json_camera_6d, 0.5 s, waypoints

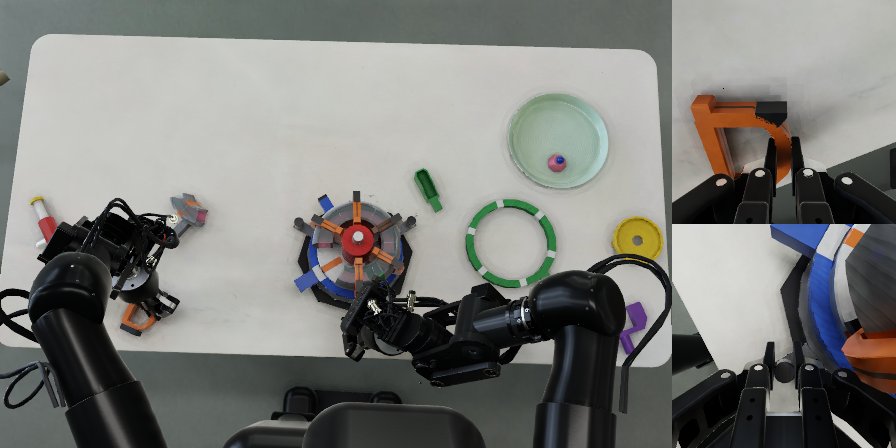R 27 162 1306, -40 -4 92, 51 -84 18, 19. L -324 158 1333, 5 51 86, 90 34 -26, 13. Camera 1358, 0 -21 -98
{"right": {"position": [0.027, 0.162, 1.306], "rotation": [-0.764, -0.538, -0.355, 0.508, -0.842, 0.183], "gripper": 0.019}, "left": {"position": [-0.324, 0.158, 1.333], "rotation": [0.426, -0.789, 0.443, 0.903, 0.344, -0.256], "gripper": 0.013}}

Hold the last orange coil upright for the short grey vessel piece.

{"right": {"position": [0.024, 0.166, 1.306], "rotation": [-0.767, -0.537, -0.351, 0.503, -0.843, 0.189], "gripper": 0.018}, "left": {"position": [-0.324, 0.156, 1.325], "rotation": [0.433, -0.789, 0.435, 0.900, 0.354, -0.253], "gripper": 0.000}}
